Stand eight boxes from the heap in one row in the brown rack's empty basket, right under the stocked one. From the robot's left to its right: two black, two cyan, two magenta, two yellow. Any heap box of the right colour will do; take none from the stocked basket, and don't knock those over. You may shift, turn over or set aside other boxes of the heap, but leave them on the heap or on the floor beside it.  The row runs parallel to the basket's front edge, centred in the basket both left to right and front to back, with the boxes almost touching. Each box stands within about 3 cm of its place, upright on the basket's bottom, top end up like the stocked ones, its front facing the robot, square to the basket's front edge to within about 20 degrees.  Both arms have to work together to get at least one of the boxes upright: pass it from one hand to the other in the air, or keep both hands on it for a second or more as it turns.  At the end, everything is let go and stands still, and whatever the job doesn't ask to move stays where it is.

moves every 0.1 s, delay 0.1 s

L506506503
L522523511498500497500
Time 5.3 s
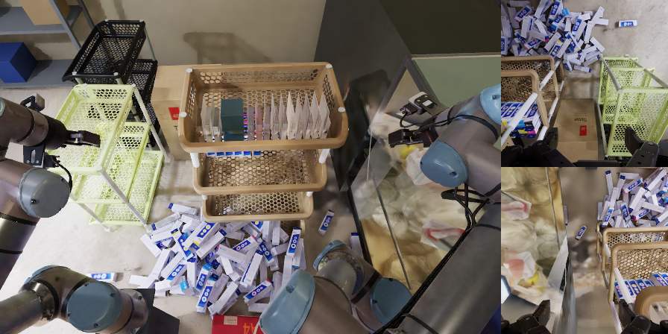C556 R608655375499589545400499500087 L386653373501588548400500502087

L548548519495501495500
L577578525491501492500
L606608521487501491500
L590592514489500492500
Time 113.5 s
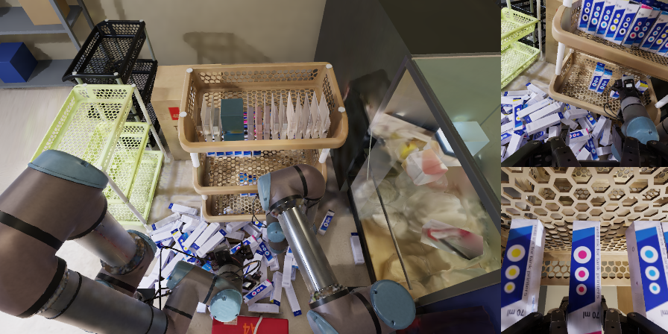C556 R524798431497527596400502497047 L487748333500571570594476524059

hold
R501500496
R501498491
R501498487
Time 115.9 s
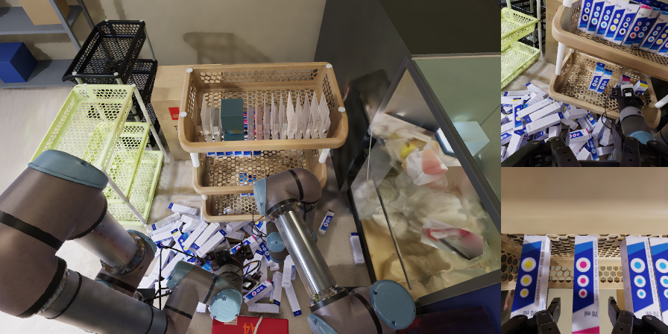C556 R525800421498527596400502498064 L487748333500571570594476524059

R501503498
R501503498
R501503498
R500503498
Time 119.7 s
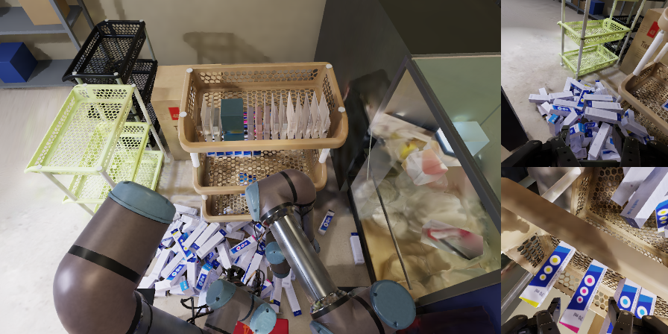C556 R527801403503541591418553479064 L472770312452571551560485578059

R516489446488482451500
R516489452489483457500
R514490460491485464500
R511492470493489474500
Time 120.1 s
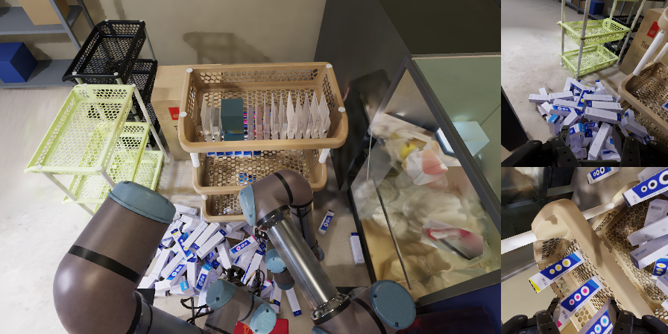C556 R530799390508549587449577461064 L472770312452571551560485578059

R507494481496493483500
R504496489497496490500
R502498494499498495500
R501499497
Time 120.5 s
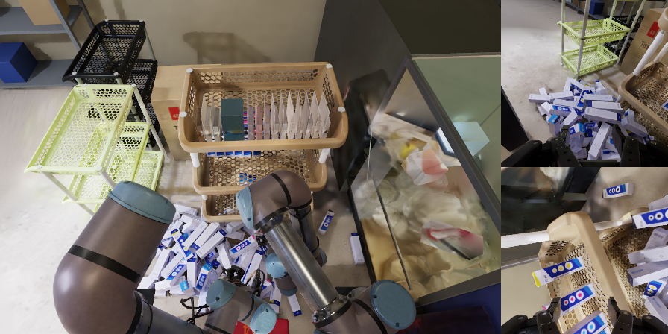C556 R532797384511552585466582454064 L472770312452571551560485578059

hold
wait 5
R500502500499499499500
R501505500499498496500
R502511499497496492500
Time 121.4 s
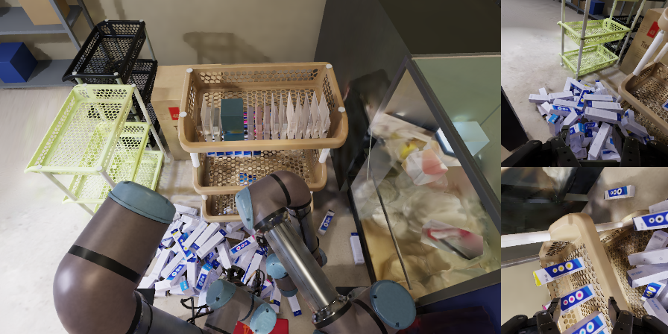C556 R532797383511552585468583454064 L472770312452571551560485578059

R503519499496494487500
R505526498495491481500
R507534497493489476500
R509540496491486471500
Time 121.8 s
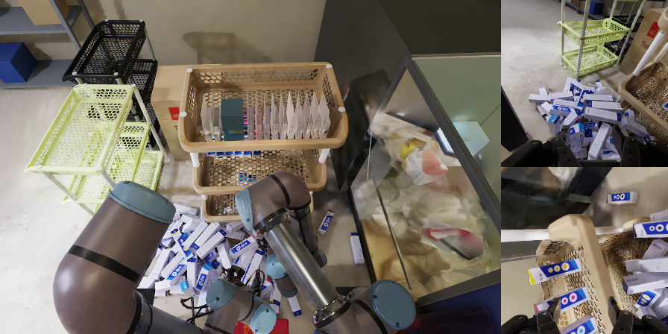C556 R533801383512553584478584450064 L472770312452571551560485578059

R511546494490484467500
R513551493488481463500
R515555491487479460500
R517559489485477458500
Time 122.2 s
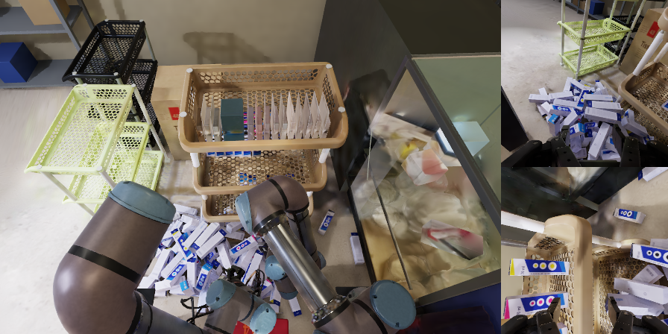C556 R535811381515557581507581441064 L472770312452571551560485578059

R518561487484476457500
R520562485483475457500
R521562484482474457500
R522561482482473457500
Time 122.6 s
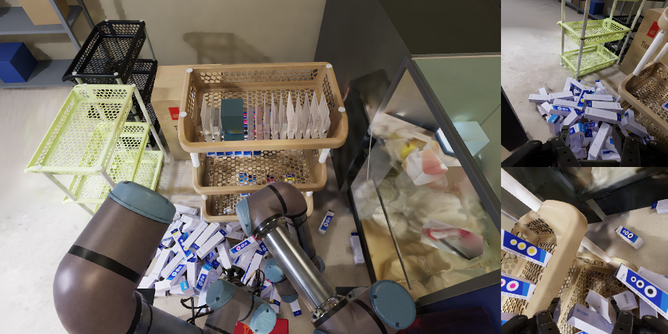C556 R540826378521562576545562436064 L472770312452571551560485578059

R522559481482473458500
R522557481482474460500
R522554481482475462500
R521550481482476465500
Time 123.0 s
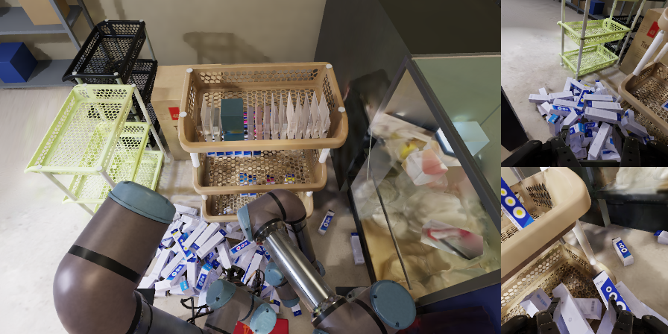C556 R545840373527565571576531443064 L472770312452571551560485578059

R520545482483478469500
R518539483485480472500
R516533485487483477500
R513526488490486481500
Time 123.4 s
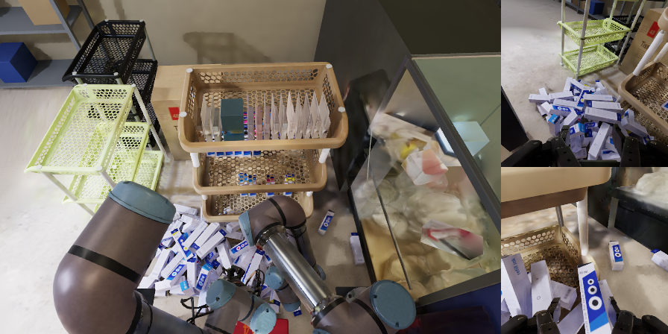C556 R549851368532568566590501456064 L472770312452571551560485578059

R509519492492490487500
R506512495495494492500
R504507498497497495500
R502504499499499498500
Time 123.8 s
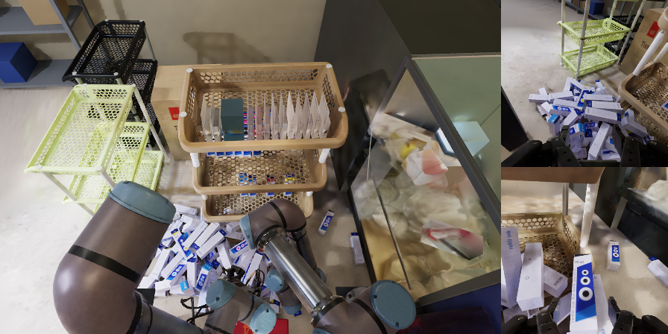C556 R552856366534569564593486466064 L472770312452571551560485578059

R501502500
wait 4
R500504505
R502508510
R503512513
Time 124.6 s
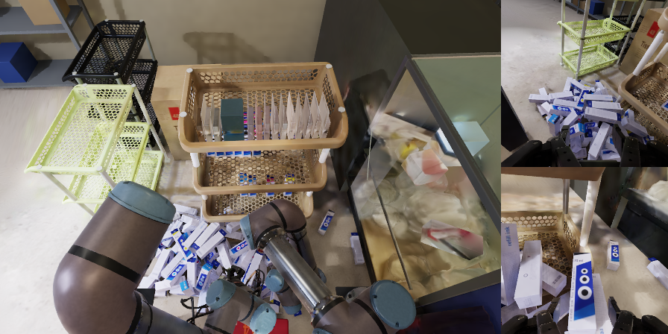C556 R552857366534569564593485466064 L472770312452571551560485578059

R504515516500499500500
R504516517
R503515517
R504515517
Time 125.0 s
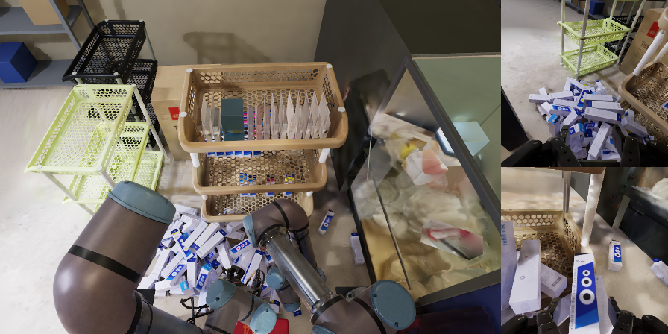C556 R553860369534569564593485467064 L472770312452571551560485578059

R505515517
R506516517
R506514514
R506513513
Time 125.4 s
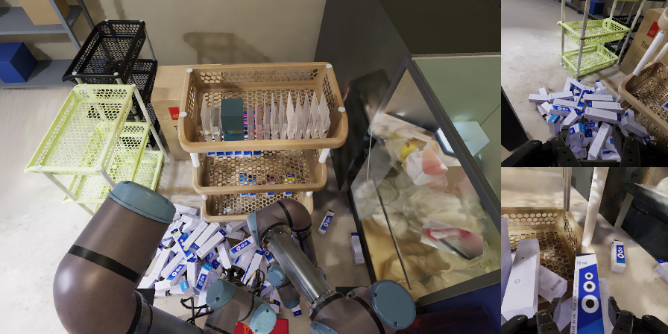C556 R554864373534569564593485467064 L472770312452571551560485578059

R506511511
R504508508500500500460
R503506506500500500460
R502504504500500500460
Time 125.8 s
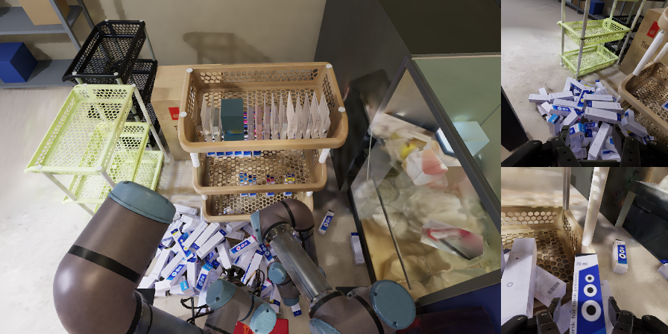C556 R555867376534569564593485467064 L472770312452571551560485578059

R501502502
R501501501500500500460
R501501501500500500460
R501500501500500500460
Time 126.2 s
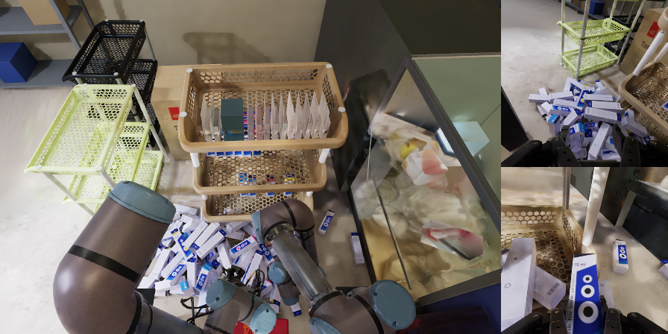C556 R556867376534568565593485467041 L472770312452571551560485578059

R501500500500500500460
R500494500
R500488499
R500485499
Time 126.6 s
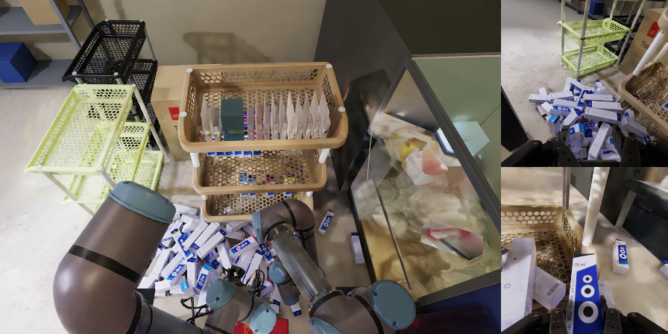C556 R556867376534568564593485467041 L472770312452571551560485578059

R498481497
R497479495
R497482495
R496483492
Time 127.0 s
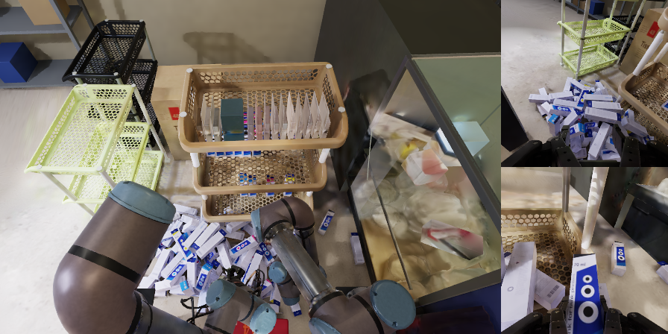C556 R555864376534569564593485467041 L472770312452571551560485578059

R494483490
R493483488
R494485489
R495488492
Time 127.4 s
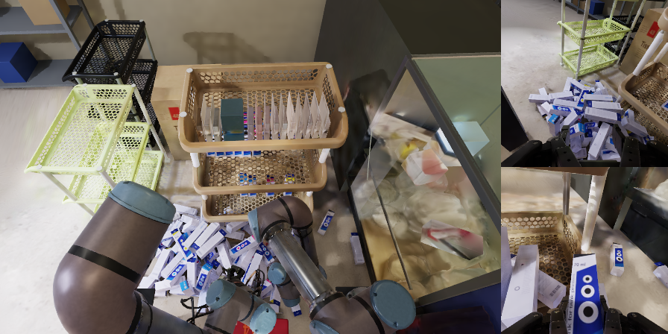C556 R554860373534568564593485467041 L472770312452571551560485578059

R497492495
R498495498
R499497499
hold
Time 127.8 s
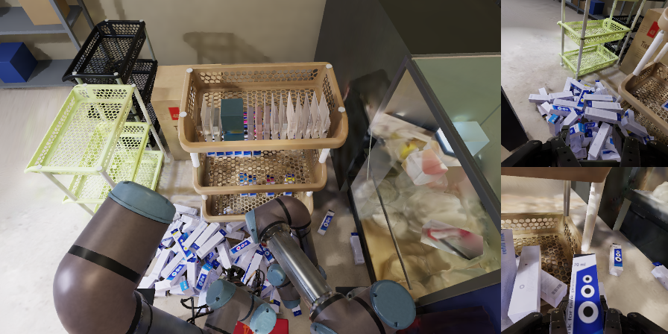C556 R553858372534568565593485467041 L472770312452571551560485578059

hold
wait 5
R498499502500501501490
R496498503500503502490
R493497505500506504490
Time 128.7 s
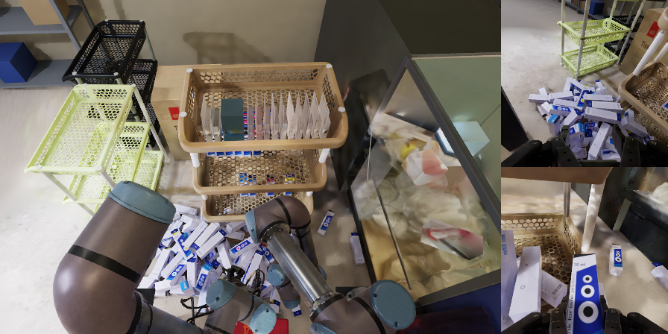C556 R553857372534568564593485467041 L472770312452571551560485578059

R490495507500509506490
R488492508500512508490
R485490510500515510490
R483487510501518511490
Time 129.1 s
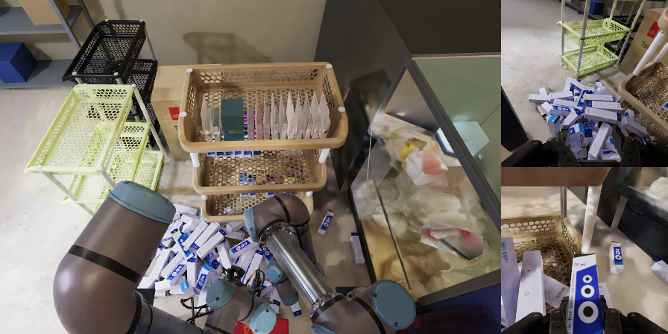C556 R551856373535570562591489460041 L472770312452571551560485578059

R482484510501520512490
R481481509502523513490
R480478507502525513490
R480475506503526513490
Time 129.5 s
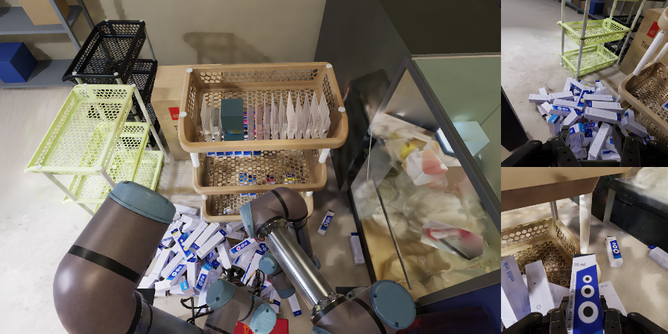C556 R547853376538573557584499446041 L472770312452571551560485578059

R480471503503528513490
R481468501504529513490
R483465498505530512490
R485463495506531511490
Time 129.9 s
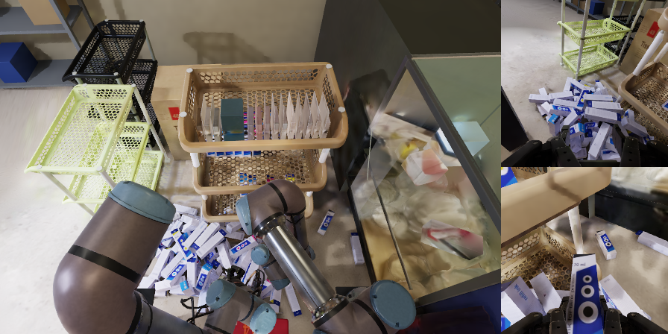C556 R542846377542576550569509428041 L472770312452571551560485578059

R486460493506531510490
R488459490507531509490
R490457488508531508490
R493456485509530507490
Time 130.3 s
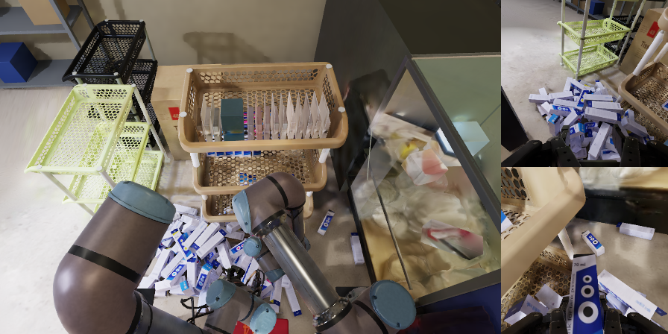C556 R539837376547577542547518414041 L472770312452571551560485578059

R495456484509529506490
R497456482509528505490
R499457482510526504490
R500459481510524503490
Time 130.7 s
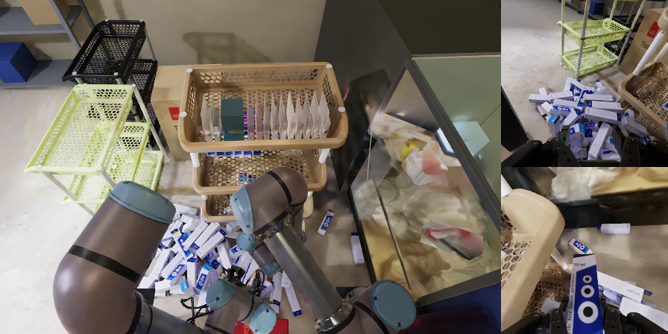C556 R537826373553577536524527407041 L472770312452571551560485578059

R501462482509522502490
R502465483509520501490
R503469484508518501490
R503474486507515501490
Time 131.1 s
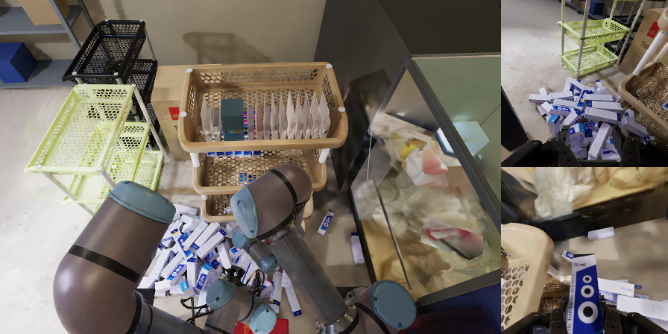C556 R537817368558575531505535406041 L472770312452571551560485578059

R503479489506512501490
R502485492504508500490
R501490495503505500490
R500494497501503500490
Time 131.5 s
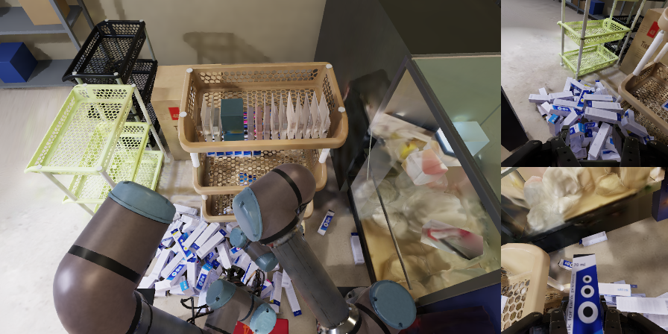C556 R537812366561574529495539408041 L472770312452571551560485578059

R500497498
hold
hold
hold
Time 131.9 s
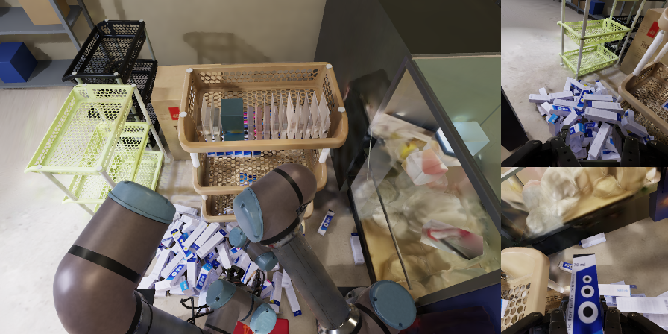C556 R538811365561574528494540409041 L472770312452571551560485578059

hold
R498499500
R494496500501501500490
R488491501502503500490
R479485502504505500490
R471478502505508500490
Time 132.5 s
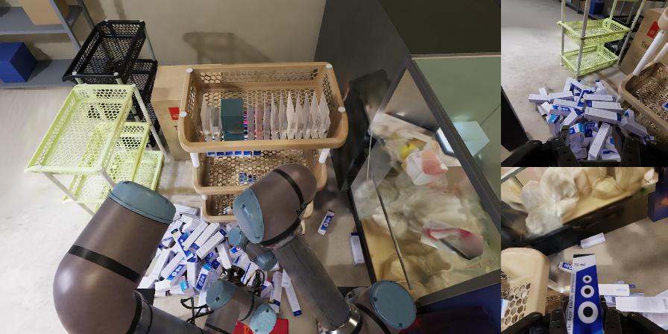C556 R536810365562574528493540409041 L472770312452571551560485578059

R464470502506510500490
R459461500507512500490
R455451497509513500490
R452442494510514499490
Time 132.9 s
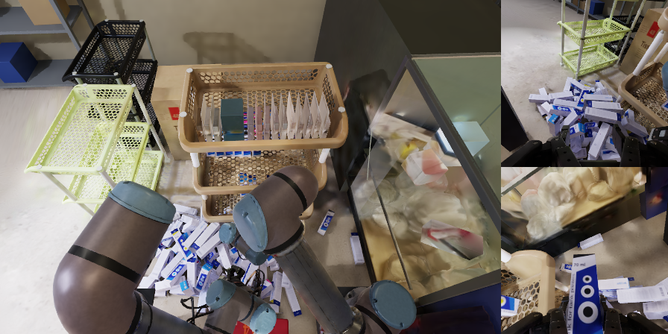C556 R529803365564572526486545412041 L472770312452571551560485578059

R452434490511514499490
R453428487512514498490
R456423484512514498490
R460420481512514498490
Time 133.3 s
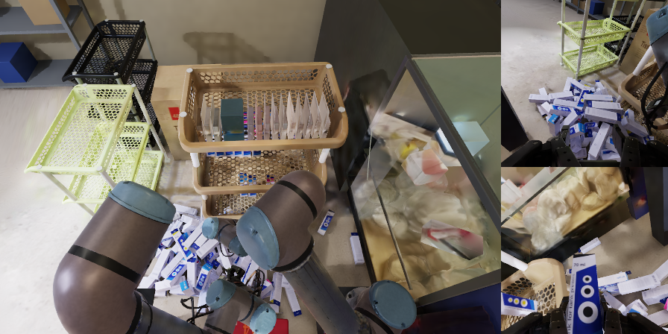C556 R517789364568569524476552418041 L472770312452571551560485578059

R465421479512513498490
R471424478511511498490
R477431479510509498490
R482442482509507498490
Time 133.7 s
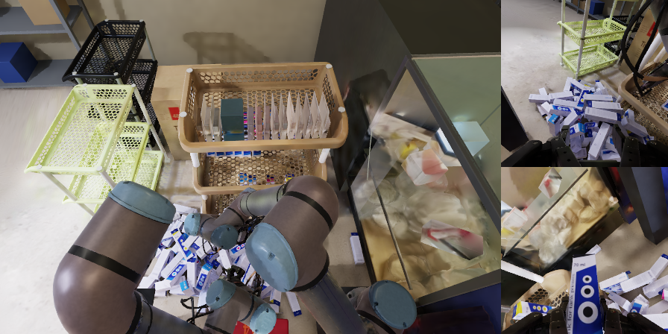C556 R509770359572565523469560427041 L472770312452571551560485578059

R487457487507505499490
R492472492505504499490
R495484495503502500490
R497492498
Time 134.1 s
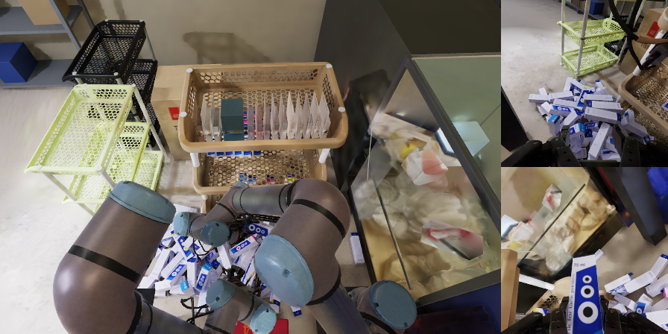C556 R505759356574563523466565432041 L472770312452571551560485578059

R498496499
R498498500
R499499500
R499499501
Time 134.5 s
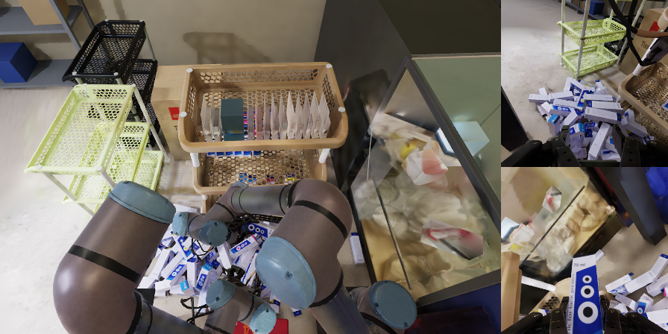C556 R505757355574563523466566433041 L472770312452571551560485578059

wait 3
L511498506503499498500
L539491522510497492500
L575480545519494483500
L608465570528492475500
L593468562524493478500
L601457575528492475500
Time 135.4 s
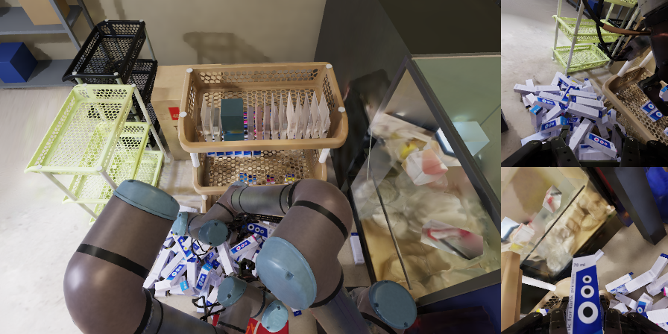C556 R505757355574563524466566433041 L487766320458570558554468577059

L595453578527492475500
L573461562521494480500
L559466553518495484500
L537477535512497490500
